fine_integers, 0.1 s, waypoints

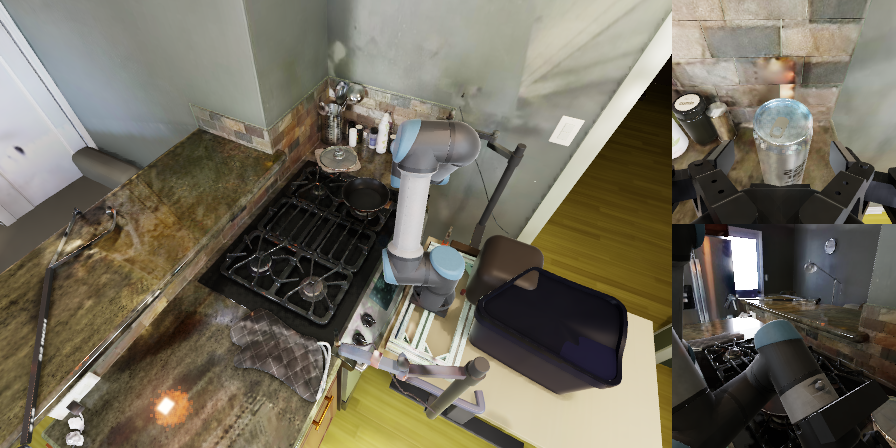R 301 -557 140, -3 -82 -57, -100 4 0, 85. Camera 33 706 1072, 31 -57 -76, -88 -47 0
30104,-55694,14010,16058,-16655,8416,8460

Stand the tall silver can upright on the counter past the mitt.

30000,-56449,13428,16082,-16618,8357,8500
